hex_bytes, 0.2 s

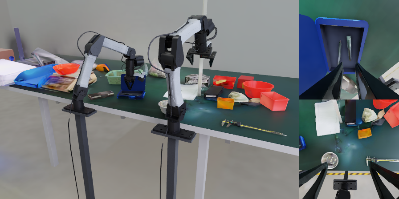R 277 260 1223, 18 89 41, 89 2 -45, 98. L -137 482 1507, -2 100 1, -7 1 -100, 31. Camera 559, 0 36 93, 100 1 0

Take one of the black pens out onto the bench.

8008008008008008000007FE7FC7FD8087FF7FFB1F
